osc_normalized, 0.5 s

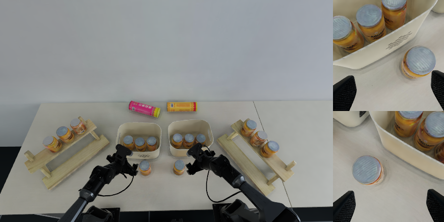R 228 -145 179, 39 29 -88, 58 -82 -1, 84. L 234 183 180, 48 -28 -83, -51 -86 0, 83. Camera -84 21 1085, 57 -3 -82, -4 -100 1

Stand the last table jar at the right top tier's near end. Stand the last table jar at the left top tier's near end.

[0.006, 0.191, -0.147, -0.007, -0.002, 0.106, -0.58, -0.012, -0.206, -0.164, 0.014, 0.044, -0.091, -0.59]
